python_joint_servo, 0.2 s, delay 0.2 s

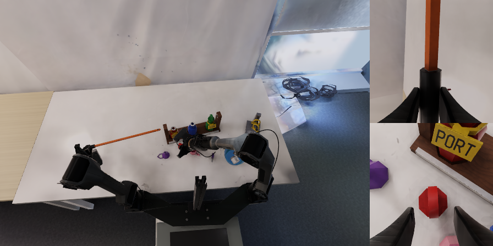R joints 56 108 -58 -14 16 21, 255 42 60, 33 36 -87, 73 -68 0, 41. L joints 75 103 -34 86 -60 56, 250 536 119, 90 8 -43, -43 -10 -90, 20. Camera -183 39 1031, 52 -1 -86, -6 -100 -3
right.servo_j([0.980, 1.878, -1.008, -0.249, 0.273, 0.363])
right.gripper.move(0.041)
left.servo_j([1.304, 1.803, -0.591, 1.500, -1.040, 0.982])
left.gripper.move(0.020)

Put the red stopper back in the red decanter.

right.servo_j([0.977, 1.948, -1.051, -0.281, 0.237, 0.382])
right.gripper.move(0.040)
left.gripper.move(0.000)
